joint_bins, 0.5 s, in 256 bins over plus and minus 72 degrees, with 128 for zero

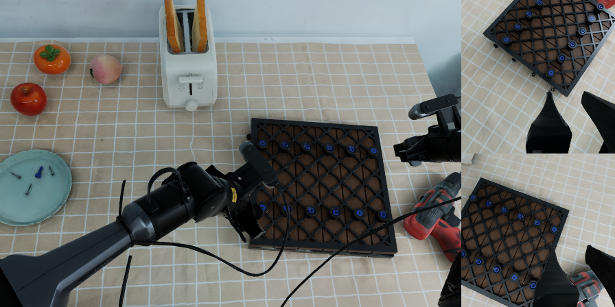R joints -34 95 -72 30 56 -64, 367 -427 175, 47 15 -87, 28 -96 -1, 45. L joints -53 103 -84 -5 46 6, 262 -82 166, 24 -42 -88, -86 -51 1, 45. Camera -3 13 863, 47 -9 -88, -7 -100 7

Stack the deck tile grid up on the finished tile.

128 128 128 128 128 128 116 128 128 128 129 128 127 114
